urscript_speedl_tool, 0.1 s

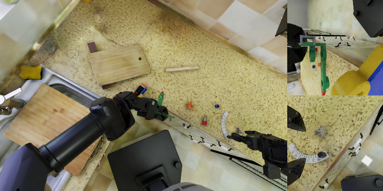R 620 723 -45, 19 96 22, -97 22 -13, 62. L 202 667 42, 75 64 -16, 25 -6 97, 6. Camera 799, 14 97 19, 99 -14 0

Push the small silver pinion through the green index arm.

speedl(in_tool([0.027, -0.027, 0.004, 0.05, 0.05, 0.04]), a=5) # right
rq_move(81) # right
speedl(in_tool([0.000, 0.000, 0.000, 0.00, 0.00, 0.00]), a=5) # left
rq_move(255) # left
